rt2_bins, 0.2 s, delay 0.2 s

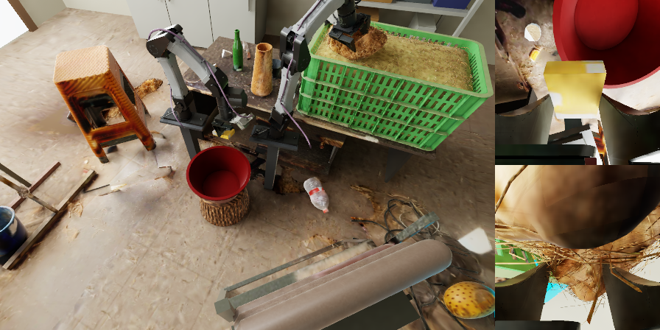R 251 -474 809, 36 -37 -86, 73 -46 50, 66. L -52 11 477, -20 -17 -97, -96 23 16, 56. Camera -767 -314 1318, 55 16 -82, 27 -96 -1

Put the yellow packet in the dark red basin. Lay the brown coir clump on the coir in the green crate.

0 128 128 128 128 128 128 93 102 131 95 120 122 100 138
